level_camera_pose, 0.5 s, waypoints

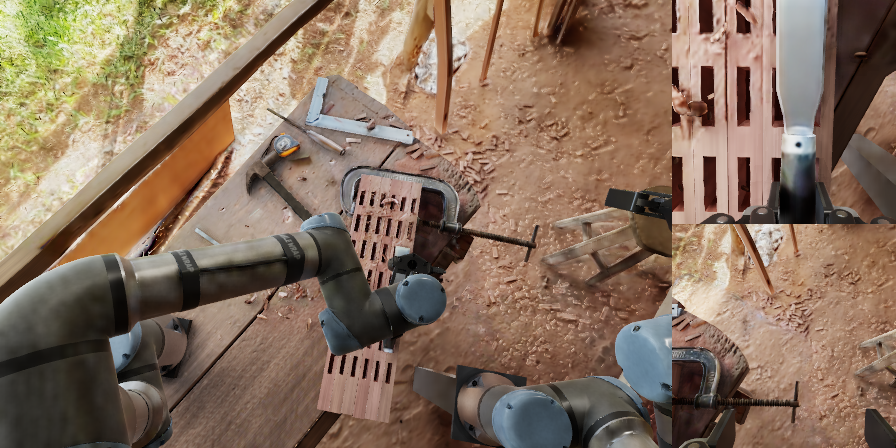R 480 599 214, 8 89 45, 98 1 -19, 87. L 130 913 64, 0 100 0, 98 0 -19, 27. Camera 1013, 0 96 28, 100 0 0
R620650304508589545598501481087 L532728266500600500598500481027

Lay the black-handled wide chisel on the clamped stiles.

R620650304508589545598501481088 L532730266500600500598500481000
